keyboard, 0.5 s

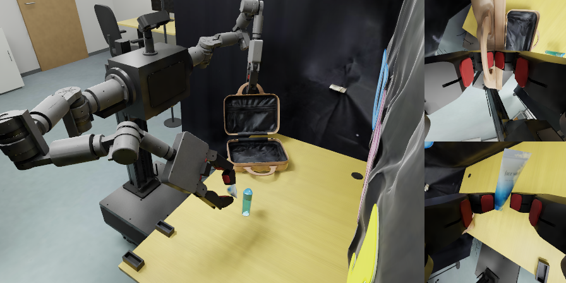R 74 737 776, 69 69 22, -27 53 -80, 9. L 215 690 1488, -7 95 -29, -3 -29 -95, 3. Camera 978, 0 56 83, 100 0 0

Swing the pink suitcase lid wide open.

R> x8 L> a5 f42 w71 i2 q1 j2
